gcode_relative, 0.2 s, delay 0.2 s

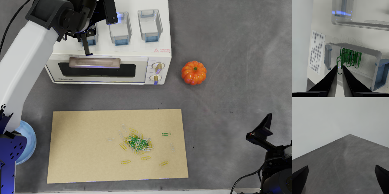R 210 -403 197, 91 -40 -7, -41 -86 -30, 88. L 478 103 257, 61 -1 -80, -78 -19 -59, 6. Camera -5 2 857, 41 -8 -91, -3 -100 7

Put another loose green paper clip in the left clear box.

T1 G91 G1 X0.0 Y0.0 Z0.0 A0.0 B0.0 C0.0 S87.8
T2 G91 G1 X-0.2 Y0.1 Z0.0 A0.0 B0.2 C0.1 S0.0
